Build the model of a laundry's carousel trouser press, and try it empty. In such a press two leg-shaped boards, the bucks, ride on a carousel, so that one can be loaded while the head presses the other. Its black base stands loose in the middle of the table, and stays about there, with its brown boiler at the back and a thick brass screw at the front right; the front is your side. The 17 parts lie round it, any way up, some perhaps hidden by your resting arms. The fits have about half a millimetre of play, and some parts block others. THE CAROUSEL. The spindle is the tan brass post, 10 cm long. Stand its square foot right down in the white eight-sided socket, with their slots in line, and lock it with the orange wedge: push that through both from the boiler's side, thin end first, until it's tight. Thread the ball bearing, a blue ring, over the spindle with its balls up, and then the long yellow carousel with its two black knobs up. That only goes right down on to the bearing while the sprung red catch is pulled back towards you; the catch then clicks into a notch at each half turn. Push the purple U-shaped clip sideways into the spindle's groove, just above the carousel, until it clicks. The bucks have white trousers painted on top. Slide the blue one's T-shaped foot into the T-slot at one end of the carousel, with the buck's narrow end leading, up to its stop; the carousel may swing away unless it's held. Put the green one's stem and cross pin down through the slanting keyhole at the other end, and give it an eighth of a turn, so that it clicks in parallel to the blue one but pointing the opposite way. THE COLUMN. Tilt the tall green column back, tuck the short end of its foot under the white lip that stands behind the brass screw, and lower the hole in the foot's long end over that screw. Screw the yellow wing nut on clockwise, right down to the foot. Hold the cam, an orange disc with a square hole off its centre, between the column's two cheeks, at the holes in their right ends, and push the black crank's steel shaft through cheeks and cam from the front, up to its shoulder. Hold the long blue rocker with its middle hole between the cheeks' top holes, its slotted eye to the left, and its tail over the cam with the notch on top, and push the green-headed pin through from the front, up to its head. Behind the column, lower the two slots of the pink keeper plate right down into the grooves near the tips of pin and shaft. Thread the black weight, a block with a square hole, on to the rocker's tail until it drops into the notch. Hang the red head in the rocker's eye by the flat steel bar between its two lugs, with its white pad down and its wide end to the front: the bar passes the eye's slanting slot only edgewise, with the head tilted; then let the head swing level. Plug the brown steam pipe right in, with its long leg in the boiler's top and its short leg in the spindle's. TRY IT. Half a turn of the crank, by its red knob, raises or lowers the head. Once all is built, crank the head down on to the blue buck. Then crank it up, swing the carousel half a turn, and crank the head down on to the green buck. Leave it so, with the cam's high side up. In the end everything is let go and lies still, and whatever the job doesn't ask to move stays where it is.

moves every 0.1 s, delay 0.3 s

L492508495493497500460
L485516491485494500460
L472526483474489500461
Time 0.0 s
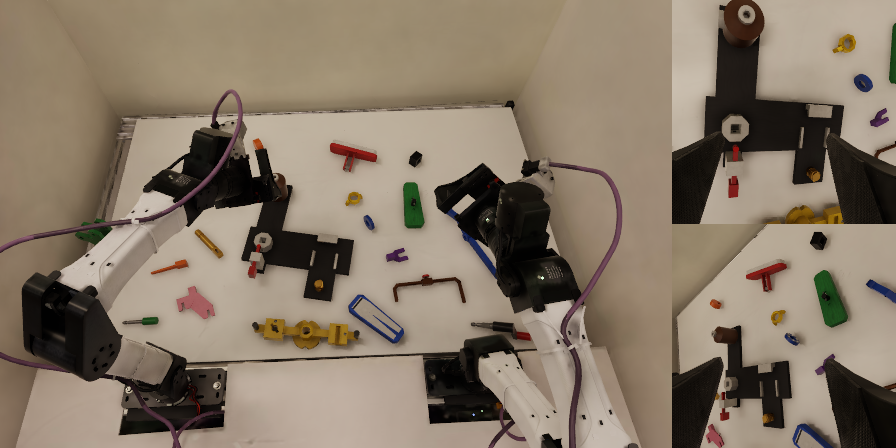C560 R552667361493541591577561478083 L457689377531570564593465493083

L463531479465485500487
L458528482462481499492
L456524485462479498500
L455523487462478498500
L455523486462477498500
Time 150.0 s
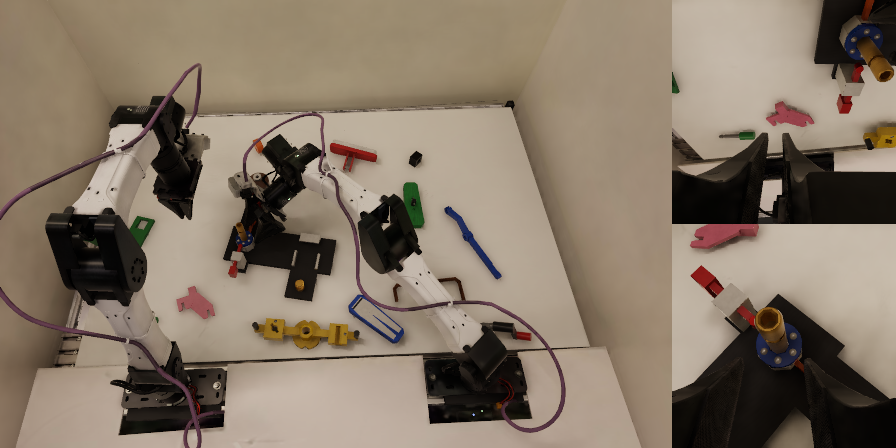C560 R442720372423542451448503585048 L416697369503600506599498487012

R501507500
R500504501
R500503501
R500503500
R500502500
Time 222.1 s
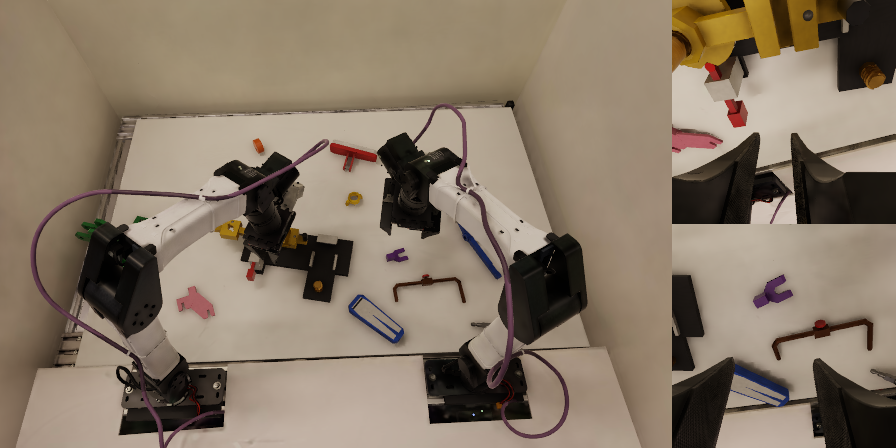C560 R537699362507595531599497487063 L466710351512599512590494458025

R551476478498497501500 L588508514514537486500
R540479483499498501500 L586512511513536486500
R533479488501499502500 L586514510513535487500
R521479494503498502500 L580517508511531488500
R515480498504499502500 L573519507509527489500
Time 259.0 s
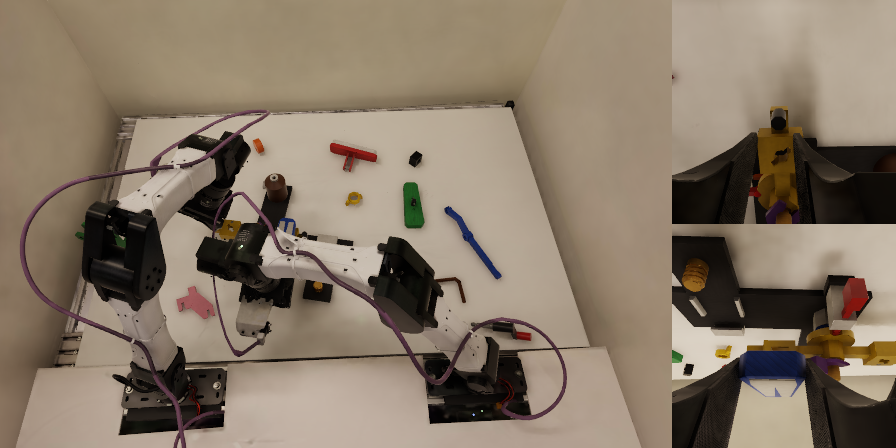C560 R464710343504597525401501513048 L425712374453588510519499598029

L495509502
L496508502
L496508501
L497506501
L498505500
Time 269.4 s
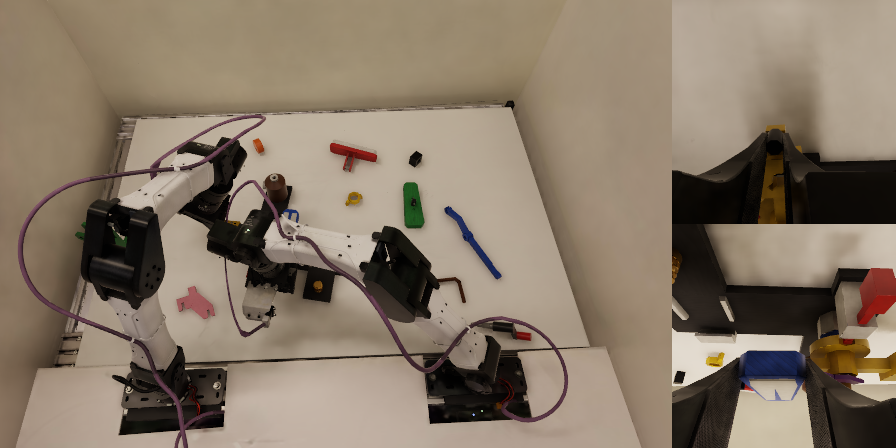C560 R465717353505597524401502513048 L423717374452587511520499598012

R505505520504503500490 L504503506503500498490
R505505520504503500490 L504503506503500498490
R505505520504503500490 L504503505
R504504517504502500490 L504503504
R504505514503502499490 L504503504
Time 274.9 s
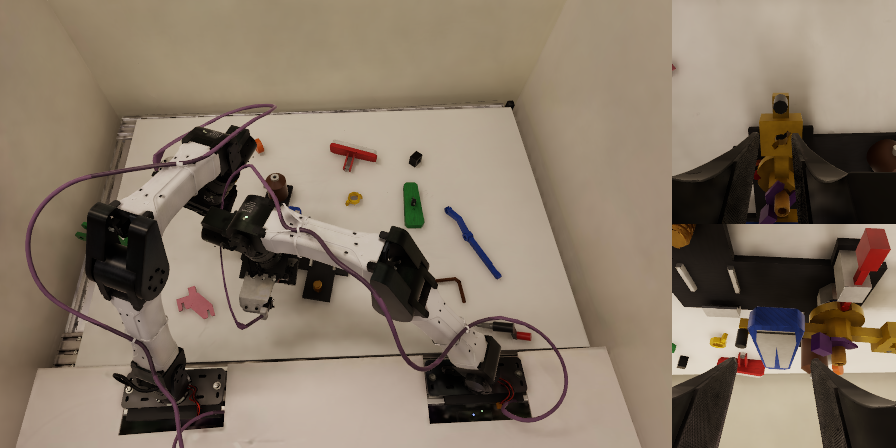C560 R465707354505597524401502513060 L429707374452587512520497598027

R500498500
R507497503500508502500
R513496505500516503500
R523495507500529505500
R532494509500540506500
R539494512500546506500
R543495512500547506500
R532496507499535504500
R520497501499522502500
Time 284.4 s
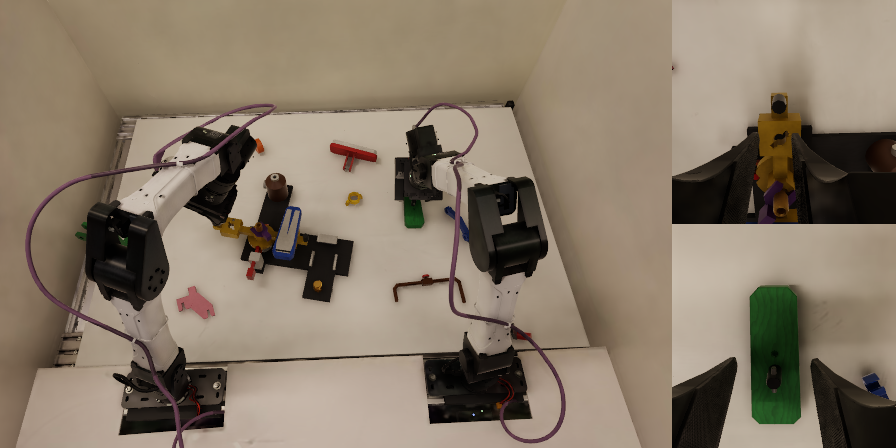C560 R544729404501586550600499500060 L429707374452587512520497598027

R499508512
R500507512
R500507512502499500500
R500506511
R500505510
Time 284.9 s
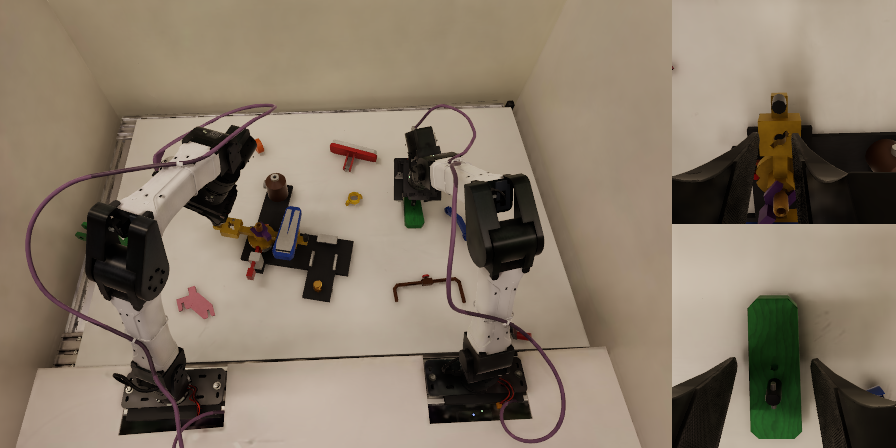C560 R544732405501586551600499500060 L429707374452587512520497598027

R500502510
R500501510
R500501510
R500501508
R500501505
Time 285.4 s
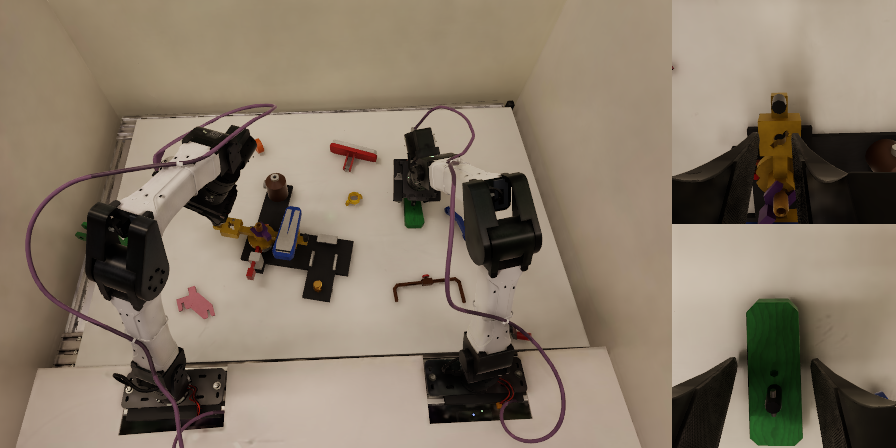C560 R544733406501586551600499500060 L429707374452587512520497598027

R500500502
hold
hold
hold
hold
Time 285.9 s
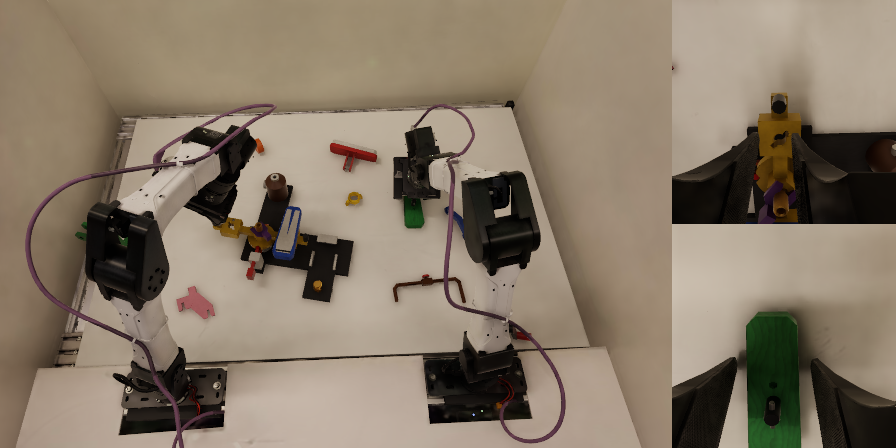C560 R544733408501585552600499500060 L429707374452587512520497598027

R499500499499500501466
R499500499499500501466
R499500499499500501476
R499501499499500500486
R499501498499500500486
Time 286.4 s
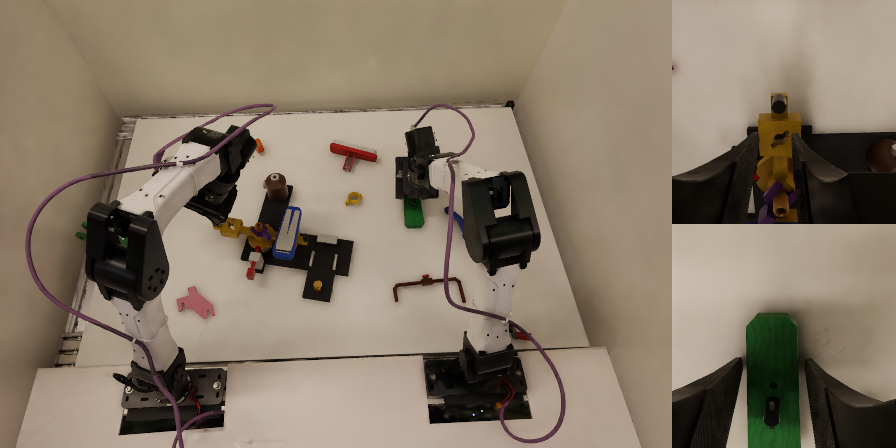C560 R544733408500585553600499501040 L429707374452587512520497598027

R499501498499500500486
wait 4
R500494492496500500490 L499500499
R501487485493501500490 L498500498499500501500
R494475468485504504490 L496490494499504504531
R487464453479507509490 L494479492499508507531
R472451447476509514490 L495461489503514510522
R461441444476510517490 L498444490507519512500
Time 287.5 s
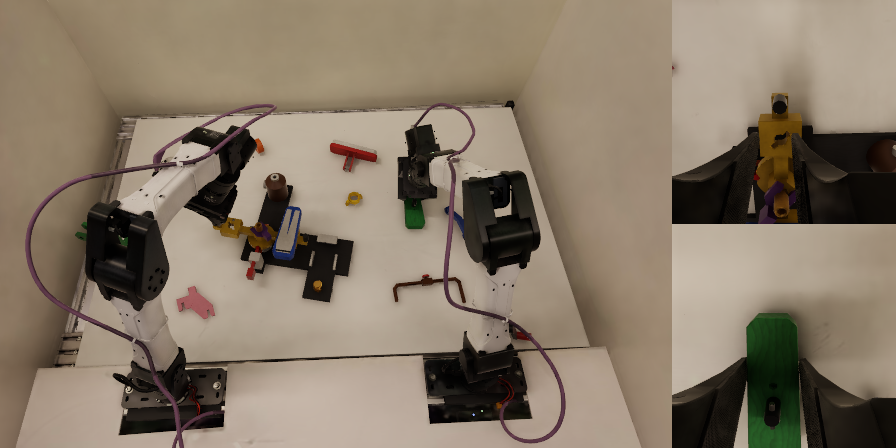C560 R545732405501589546600499501040 L429707374452587512520498598035

R451438444476511519490 L503428488513525513500
R446440441475510520490 L506420487516529513500
R446443439473511521490 L509419485519531514500
R448444439472511521490 L511419484520533515500
R448444440472512521490 L513424483521533516500
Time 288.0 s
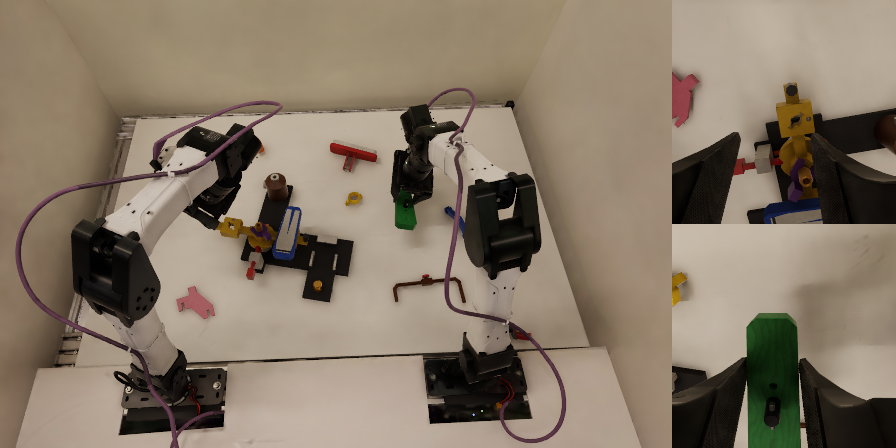C560 R532716392488597523598515489040 L431691368448580530542494590057

R448445441471511521490 L514428483521533517500
R447447442471511521490 L515433484522533517500
R446447443470511521490 L516437485523532516500
R445448445470511522490 L518444484523531516500
R445447446470510522490 L520448483523531515500
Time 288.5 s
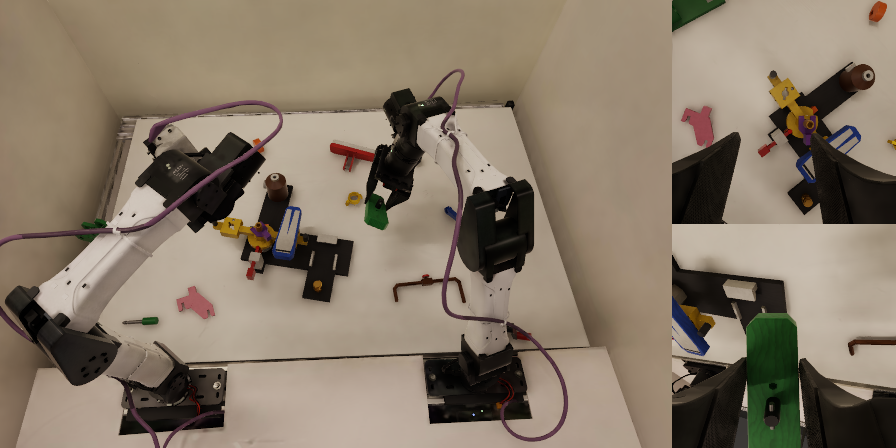C560 R514697376466594499591533473040 L438663357461562568579483559057

R445445449470510523490 L521453482523531515500
R445442451471511524490 L522455481524530514500
R446440452472510524490 L522460479524530513500
R448438451473509524490 L523463478524530512500
R454443449475507521490 L523470476523531512500
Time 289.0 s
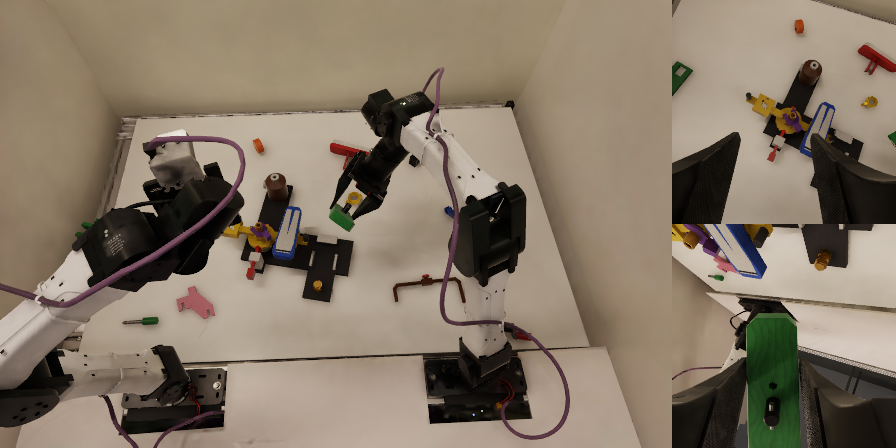C560 R494684361445580477578541452040 L444647346491537592598489514057

R460450450476505519490 L524474475523531511500
R470460455480503515490 L525481473522532511500
R477468460483501513490 L527487471522533511500
R486476467487500510490 L527494469521534510500
R492482472489499507490 L528499467520535508500
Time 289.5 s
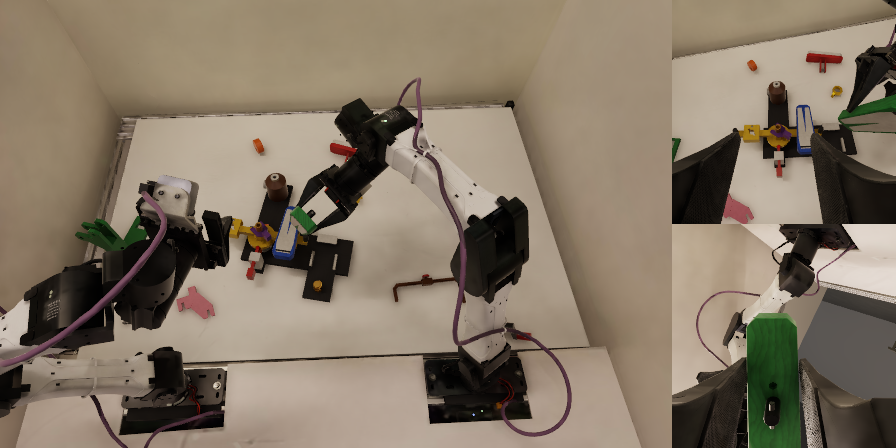C560 R477668345428560465566541437040 L450641333530514594595507469057

R497486480492499505490 L529503466518535505500
R499488485494499505490 L530506465516535502500
R501489487495499504490 L528509472513529500500
R502490487496499504490 L526511478510524498500
R502489486496498504490 L520507492506513498500
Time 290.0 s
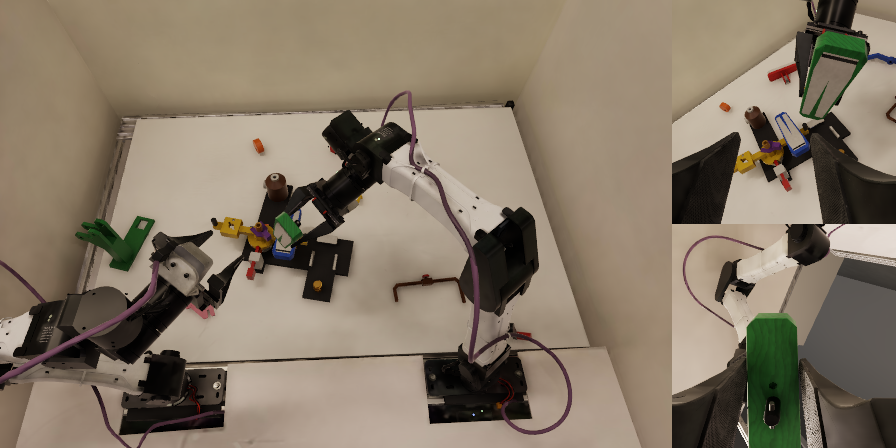C560 R473665339425553461563539433040 L456648322564504577572530438057

R503489486496498504490 L514502503504505498500
R502490488497498504490 L510492506502501496500
R501493492498499502490 L510489502502502494500
R500498496 L512488496501504494500
L511488496501504495500
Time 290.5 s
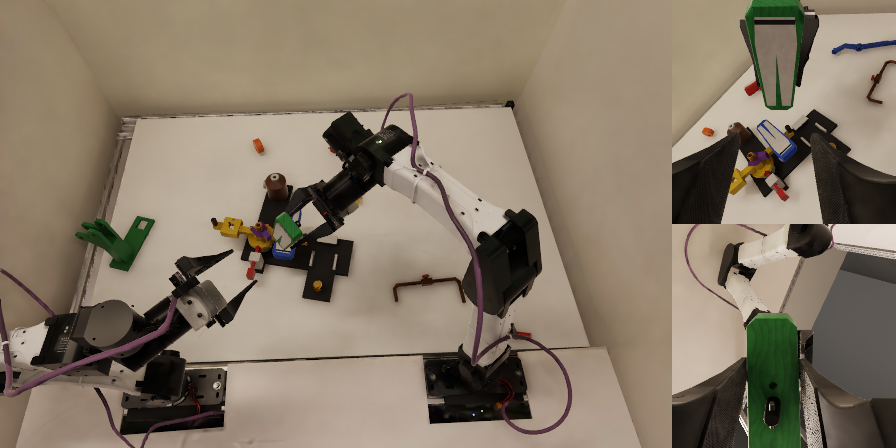C560 R473663336424550459562539432040 L459656321573503569562539432057

R500503501 L510488496501504495500
R500503501 L509488497501503495500
R500502501 L509489497501503495500
R500502501 L506491498500502496500
R500502501 L504493499500502497500
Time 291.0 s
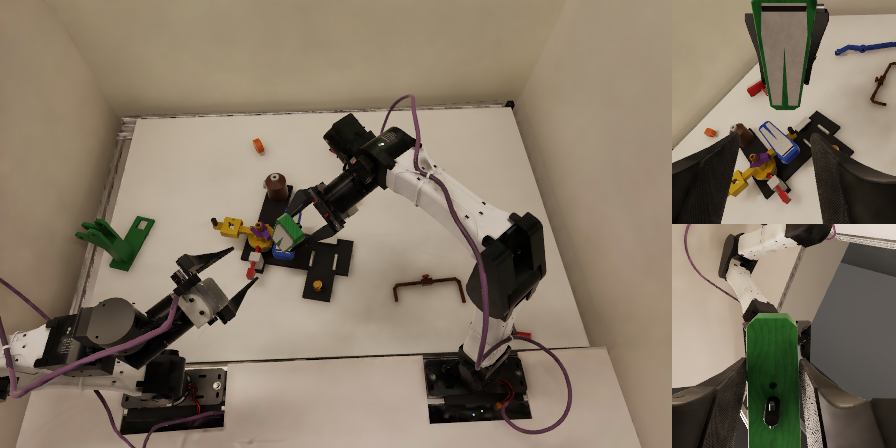C560 R473662335424549458562538432040 L461655321574501567562539431057

R500502501 L501495499
L499496500
L498498501
R500502501 L498498501
L498498501
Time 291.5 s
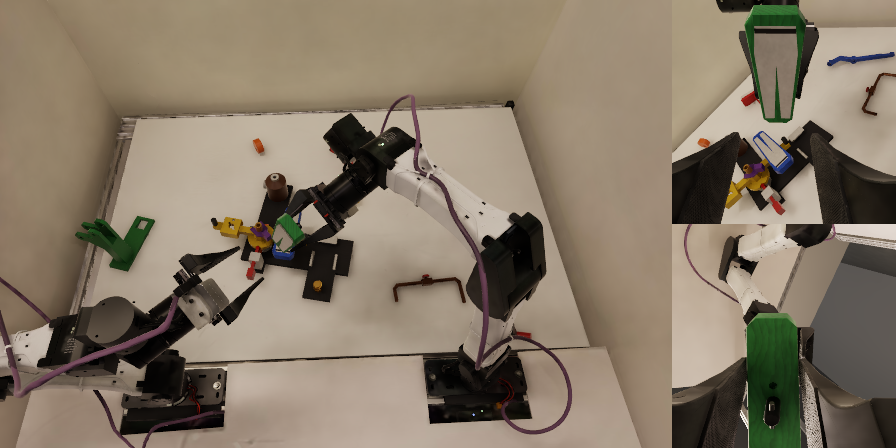C560 R473662335424549458562538432040 L463653320576499565561537430057

L498498501
L498498501
L498498501
L498498501
L498499501
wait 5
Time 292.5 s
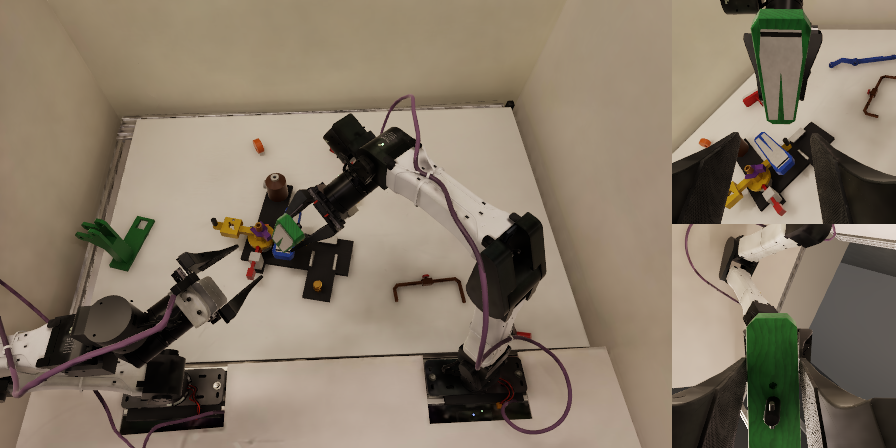C560 R474662335424549458562538432041 L462652320575498566561537430057

hold
hold
hold
hold
hold
L506497500500502498500
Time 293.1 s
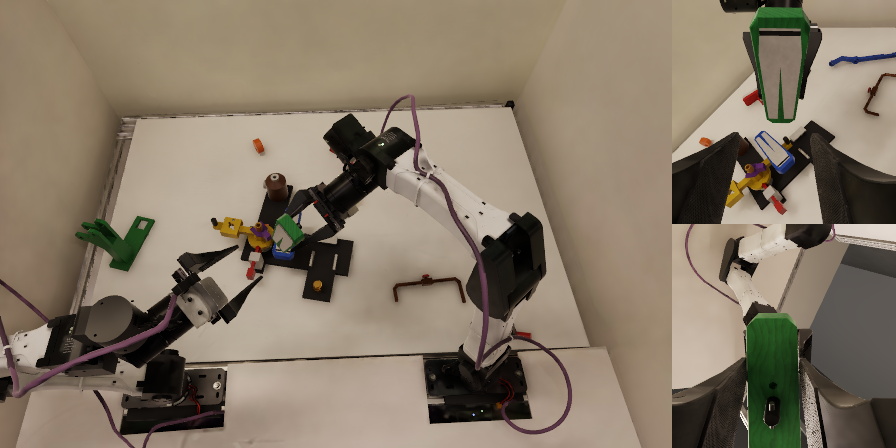C560 R474662335424550458562538432041 L462653320576499566561537430057

L511495500500504497500
L519492503500505496500
L527489504500506495500
L532489510500505497500
L531490512500503497500
L523489509500503496500
L519490507500502495500
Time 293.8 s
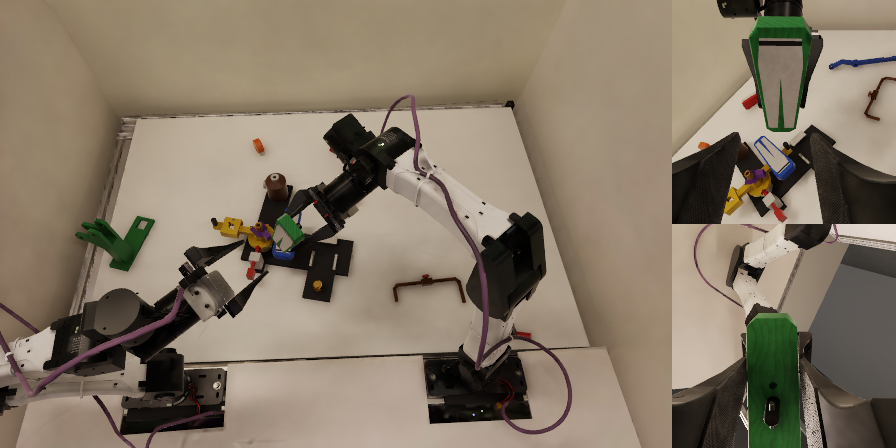C560 R474662335424550458562538432041 L467652323576499565560538430057

L515490507500502495500
L513490509500500495500
L511492507500500496500
L510493505500501496500
L509493505500500496500
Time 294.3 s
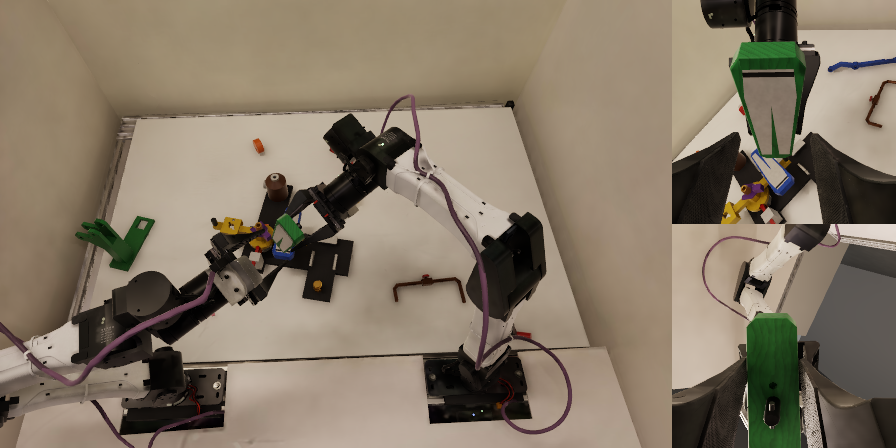C560 R474662335424550458562538432041 L473652328576501565560539430057

L508493507500499496500
L508493506500500496500
L507495505499500497500
L506494505499499497500
L506493503500500496500
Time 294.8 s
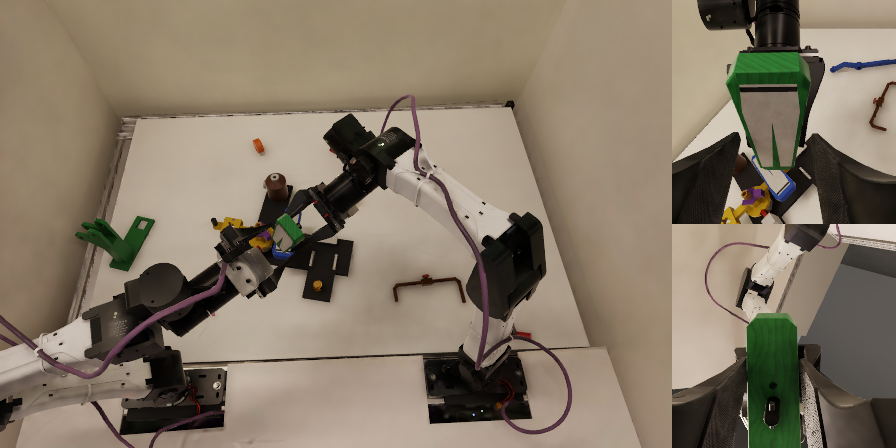C560 R474662335424550458562538432041 L475653330576502565559539430057

L505494502500500496500
L503495501500500496500
L503495501500500496500
L503495500500500496500
L503495500500500496500
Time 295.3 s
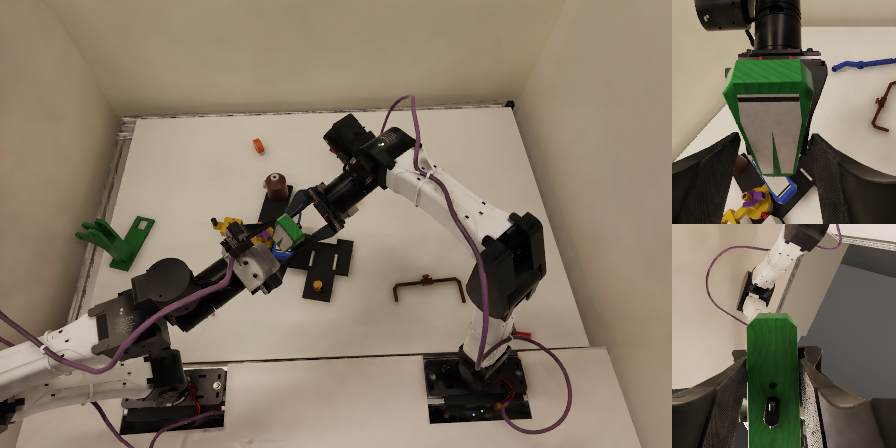C560 R474662335424550458562538432041 L476653331575503566560539430057

L502496500499500497500
L502499500
hold
hold
L500500500500500500470
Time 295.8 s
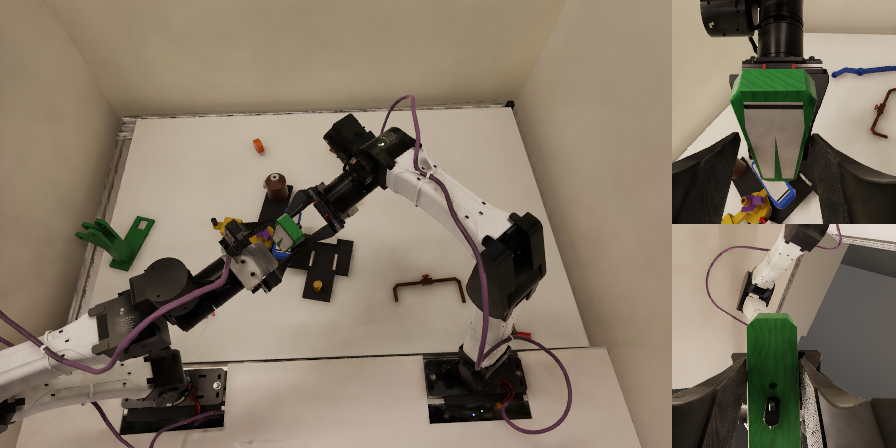C560 R474662335424550458562538432041 L477651331576500566561538430057

L499500500500500500470
L499500500500500500479
L499500500500500500484
L499500500500500500484
L499500500500500500484
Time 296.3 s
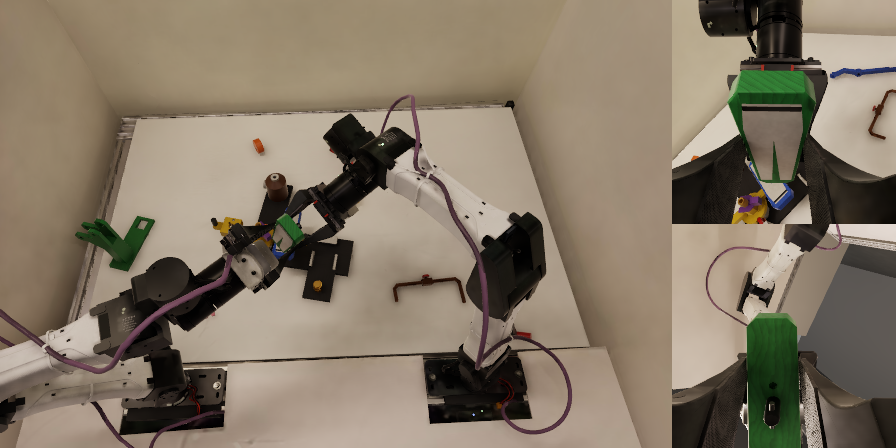C560 R474662335424550458562538432041 L477651332576500566561537430044

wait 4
R500500500500500500516
R500500500500500500516
R500500500500500500514
hold
hold
hold
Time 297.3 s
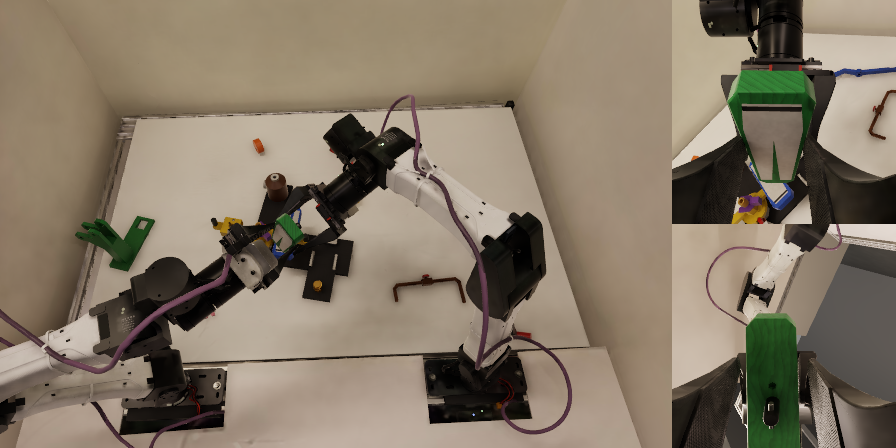C560 R473662335424550458562538432055 L477651332575500566561537430044

hold
R504497502
R508495505
R514491507
R517486508
R518481509
R515482504501499503500
R513484501500498502500
R511486500
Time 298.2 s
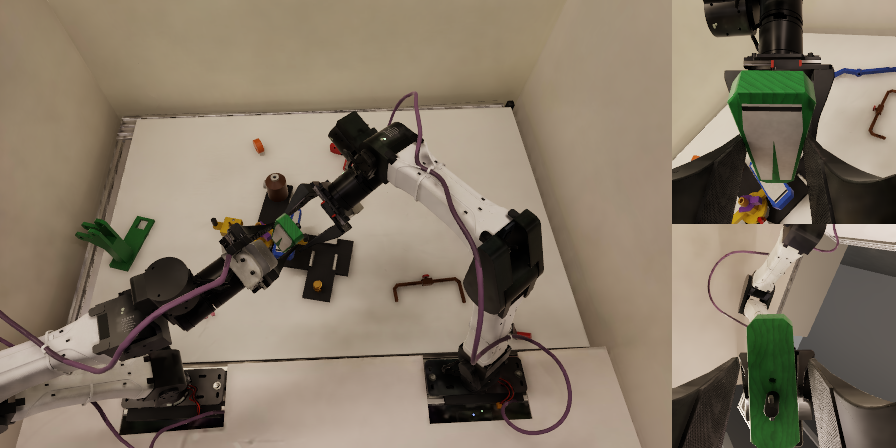C560 R477662338424551459562537431055 L477651332576500566561537430044

R511485501
R511484501500499503500
R509485500500499503500
R508485500
R508486501
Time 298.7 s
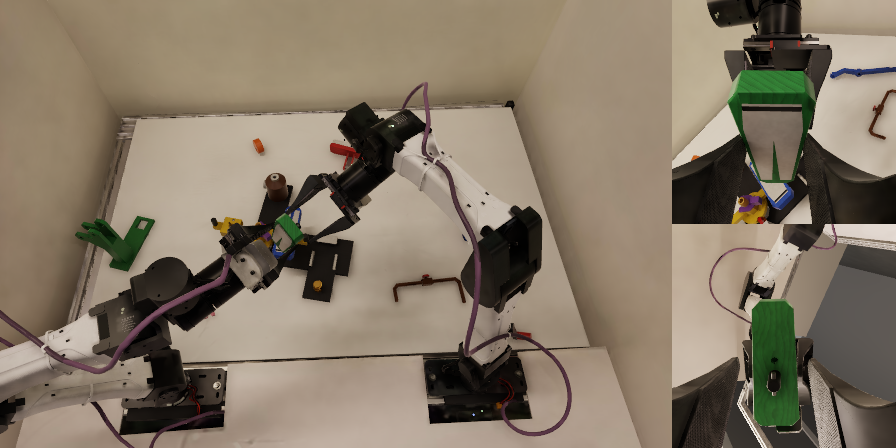C560 R480660340425551458563537432055 L477651332576500566561537430044

R507487501
R505488500
R503488499
R502488498
R502488499
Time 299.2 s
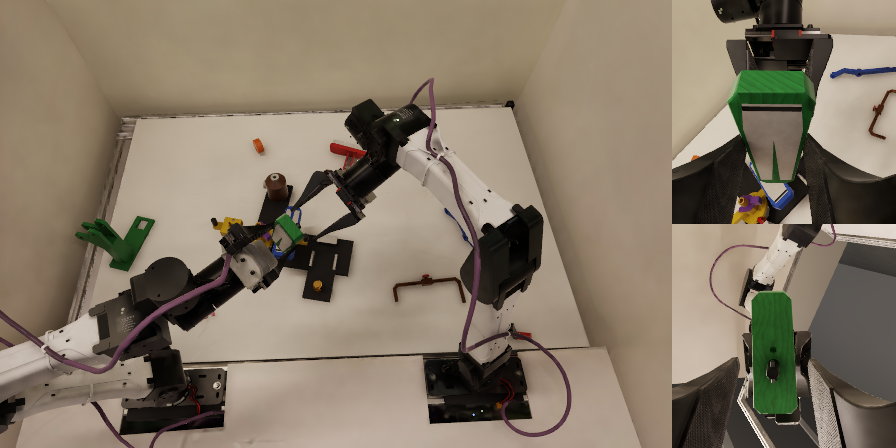C560 R482659340425550458563537432055 L477651332576500566561537430044

R502489499
R502490499
R502494500
R501497500
hold
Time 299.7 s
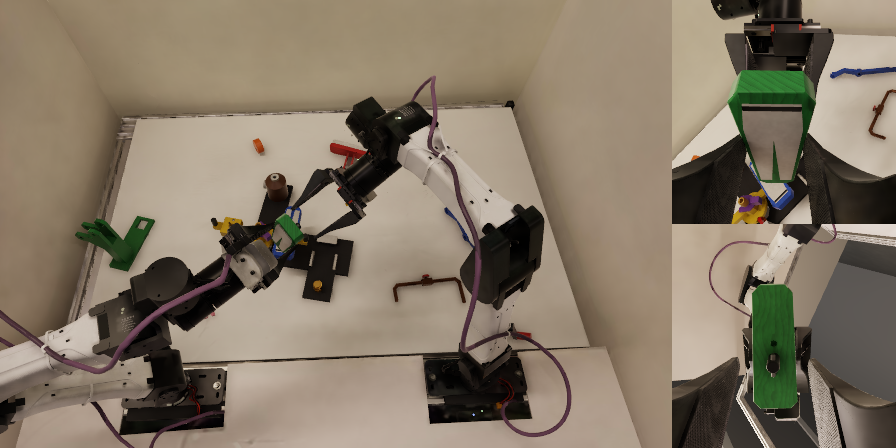C560 R482657340424549457563538432055 L477651332576500566561537430044

hold
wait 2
R501502500502499500500 L496509504494496501490
R501503499504498500500 L492518507487492501490
R503510501512494501475 L484531512476485501490
R505517503520489501475 L477540516468479501490
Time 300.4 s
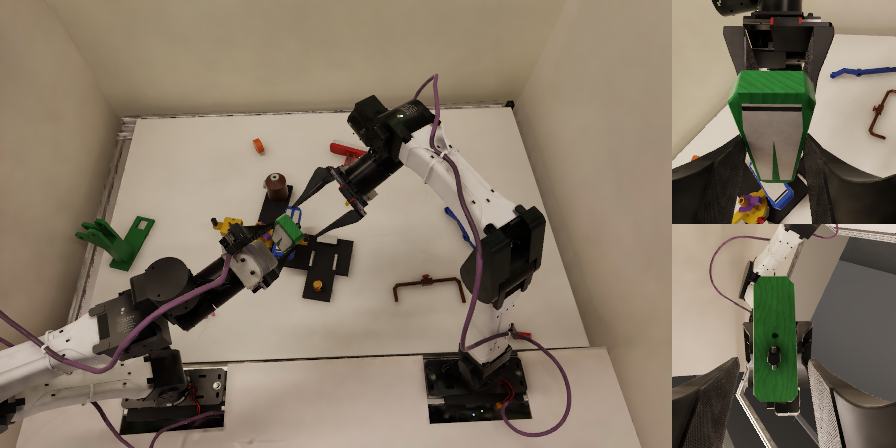C560 R483656340424549457563539432055 L477652332576501566561536430044

R505526508528485501482 L473537520465475500490
R504533512533482500500 L471533521465474499490
R503537516537480500500 L471529521466473498490
R502539519540479501500 L471528519466473498490
R502539520542478501500 L472527517467473498490
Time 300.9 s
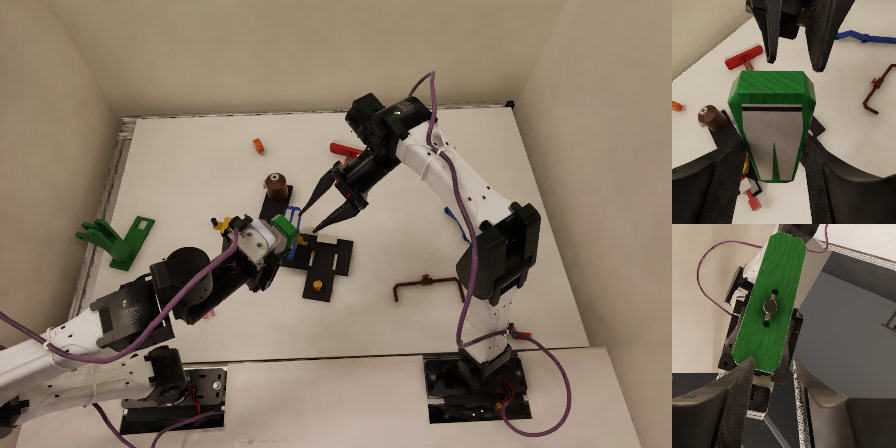C560 R483660342426553459567554449031 L471664337561526575574515434044

R501539522543477501500 L473527516467474498490
R498538525545477502500 L473527515467474498490
R496537527546476503500 L473526515467474498490
R495536527547476503500 L473525514466474498490
R495537528547477503500 L473525512466474499490
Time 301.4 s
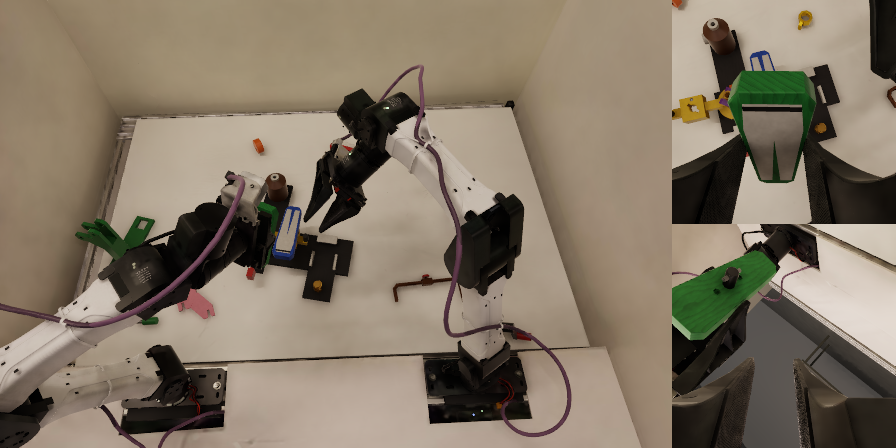C560 R484671349432566468572569492031 L461674347535556575593493463044

R495539528546478502500 L473523510467474499490
R496535527547478502500 L474523509466474499490
R496525528549478504500 L473523508465474500490
R495517528551477506500 L473523507465474500490
R494513529551478506500 L474522508466474500490
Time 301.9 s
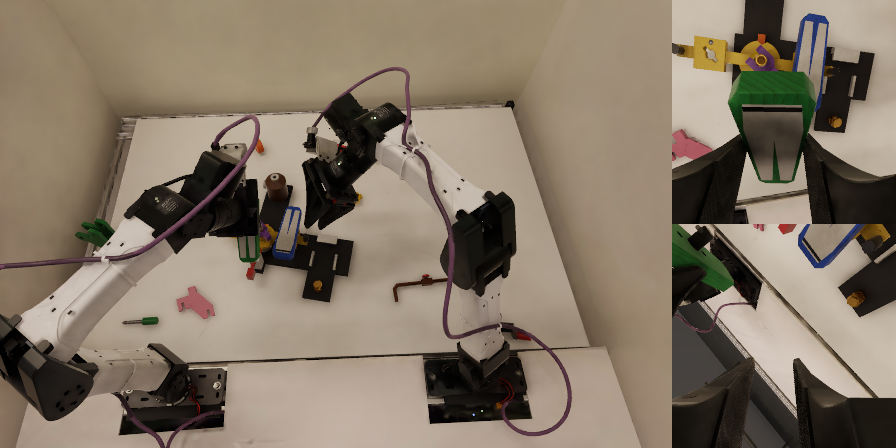C560 R482686357436575482564565542031 L451684357512583554599485501044

R493514529551478506500 L474521509467474500490
R493516527549479505500 L477519513470477500490
R494517524546480505500 L479518516474479499490
R494515522542483505500 L482519513479483500490
R495513520538485505500 L484519509482486500490
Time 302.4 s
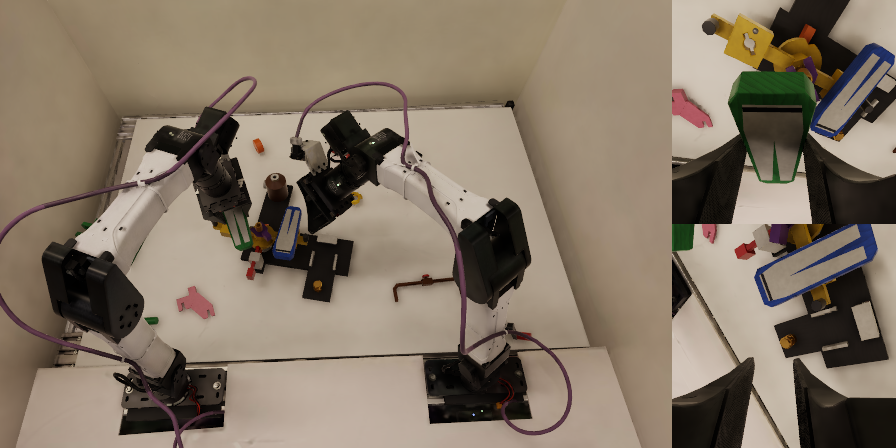C560 R482695362434575500543538582031 L442693368501598522592491539044

R494513515531488504500 L488516499486490501490
R494513511526491503500 L491513493488494501490
R493512507519494501500 L494505489491496501490
R494510503514496500500 L496501489493498501490
R494502504511498501500 L496499489494498501490
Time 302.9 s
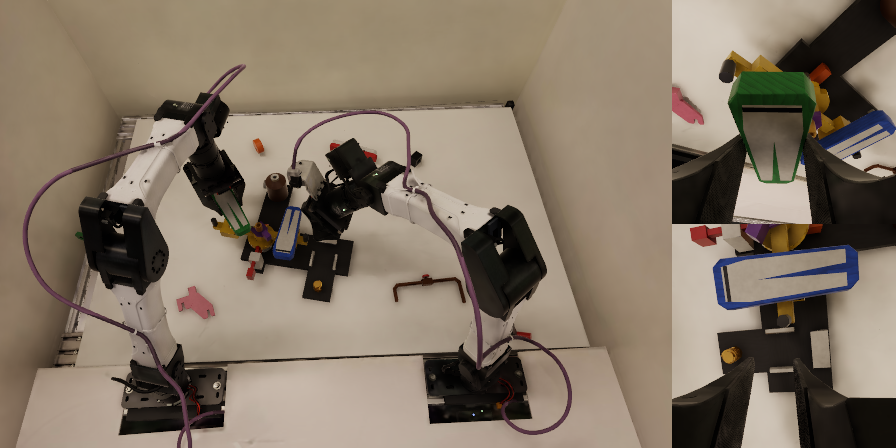C560 R483706364431572509524511596031 L437702377500600506584497555044

R496500504509500501500 L496498489494499501490
R498499504508501501500 L496498489494499501490
R499499503507501500500 L496498489494499501490
R499499503506501500500 L496498490495499501490
R499498502506501500500 L497499492496499501490
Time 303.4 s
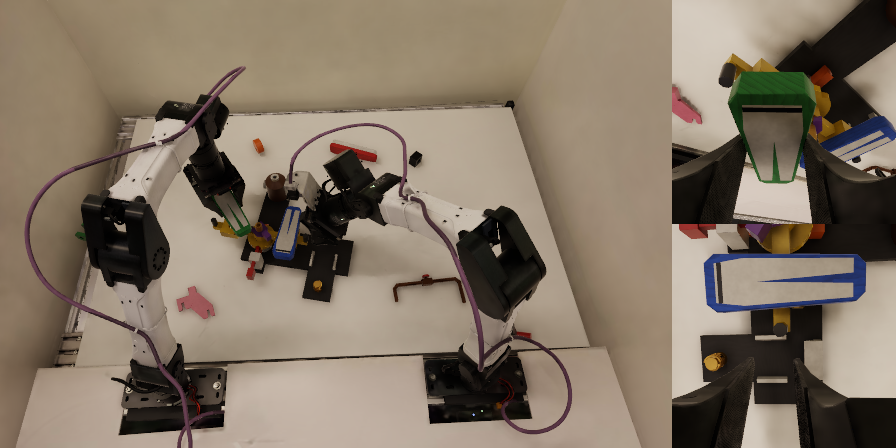C560 R481709364430571511520505598031 L437702377500600504583498555044

R499497501505501500500 L498500495
R500496502504501501500 L499500498
R500494503503501501500
R500495503
hold
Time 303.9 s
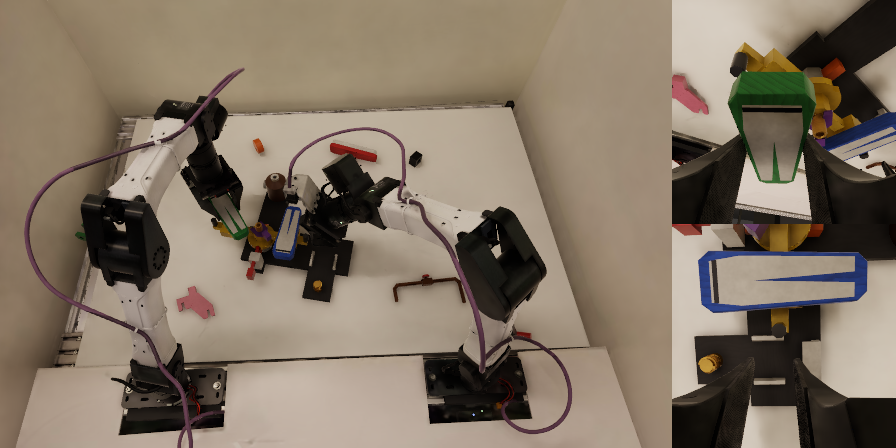C560 R481710364431571514520501598031 L436702374499600499583501556044

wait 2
R497504500
R494507501
R490512502
R487516502
R486519503
R489519503
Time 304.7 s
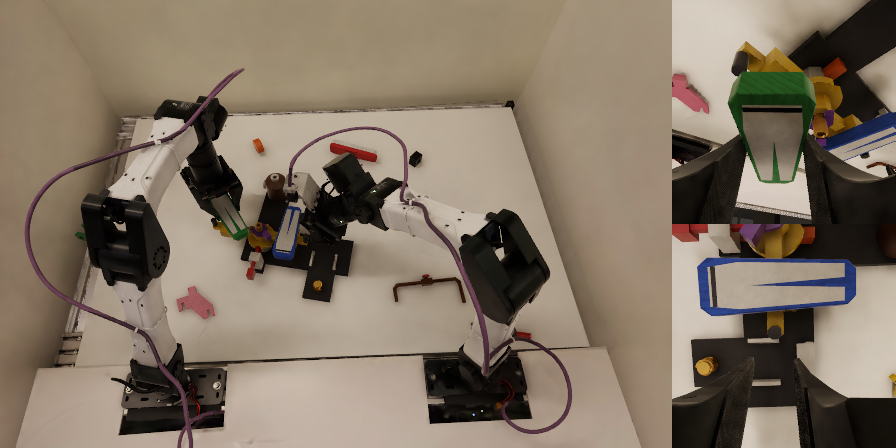C560 R480708365430570516521498598031 L436702374499600499583501556044

R490517503
R490513503
R489513503
R489513502
R490513503498502500500
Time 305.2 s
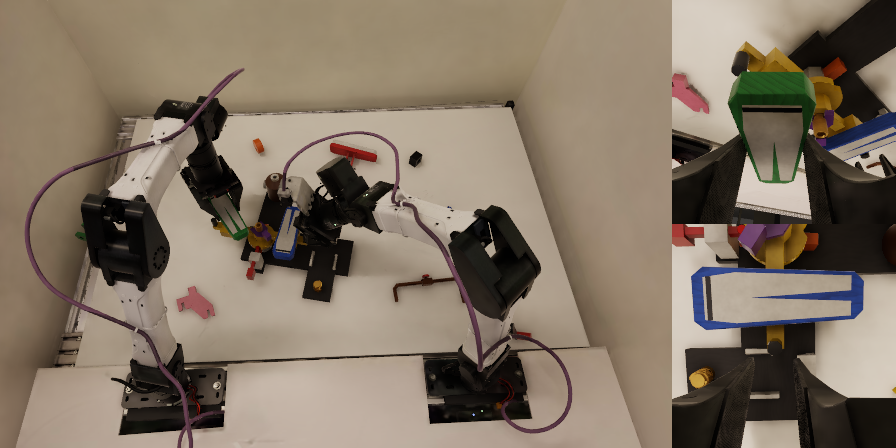C560 R477712366430570516519497598031 L436702374499600499583501556044

R490511503
R491509503
R493509502497502500500
R495509502497502500500
R496509501497502499500
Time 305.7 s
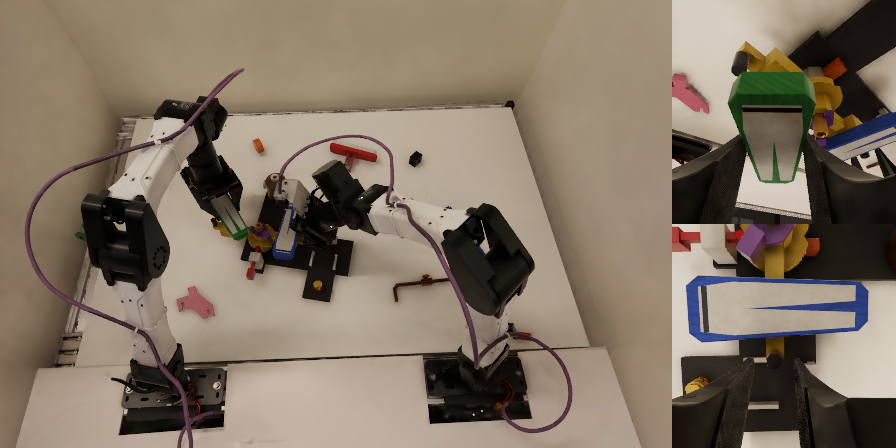C560 R475714366430569516519496598031 L436702374499600499583501556044

R496508501497502499500
R496508501497502499500
R496507501497501500500
R496502502
R496496503
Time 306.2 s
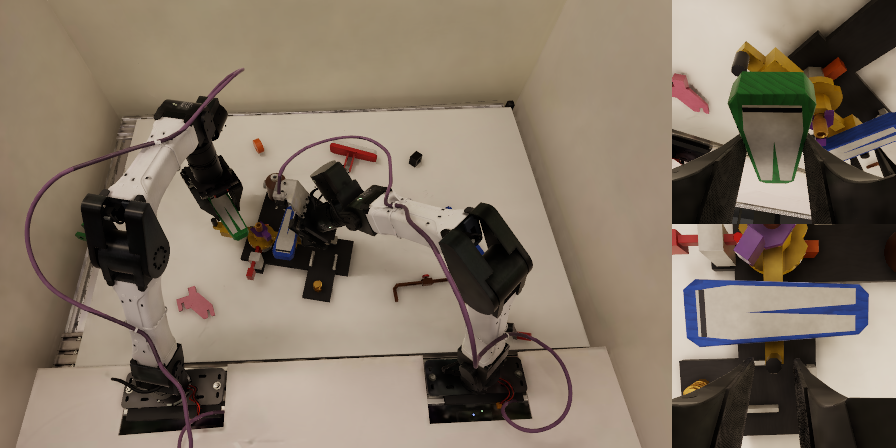C560 R475716366431570516520497598031 L436702374499600499583501556044

R496493503
R497494502
R499498500
hold
hold
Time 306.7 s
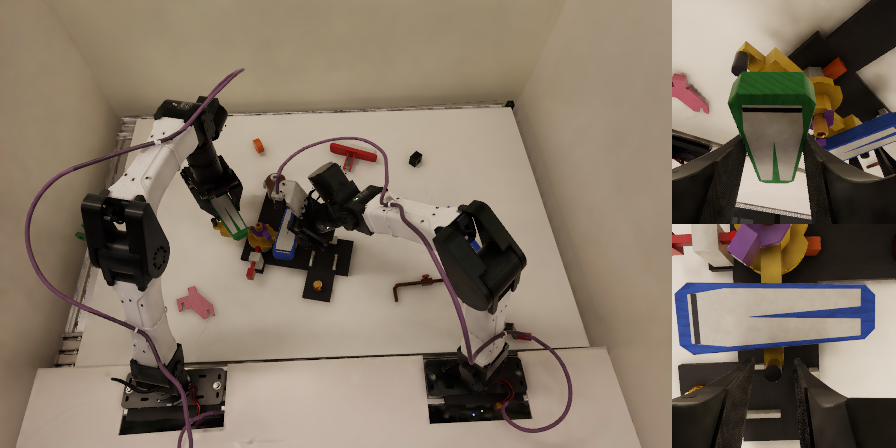C560 R474716367431570516521499598031 L436702374499600499583501556044

R500500499500500500470
R500500499500500500470
R500500499500500500481
R500500499500500500485
R501500499500500500485
